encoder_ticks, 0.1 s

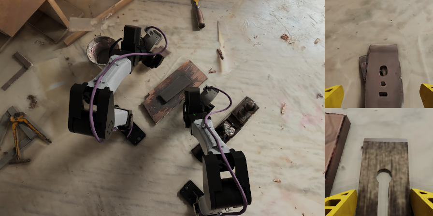R joints 52 112 58 -3 28 37, 325 63 13, 67 9 -74, 12 -99 -1, 56. L joints 33 75 38 -14 19 22, 306 365 92, 68 6 -73, 7 -100 -1, 81. Camera 36 35 820, 16 16 -97, 71 -71 0
2645,3320,2709,2010,2371,2470,56,2425,2901,2485,1890,2262,2299,81

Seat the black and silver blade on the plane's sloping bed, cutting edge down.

2635,3256,2783,1817,2332,2490,38,2425,2901,2485,1890,2262,2299,81
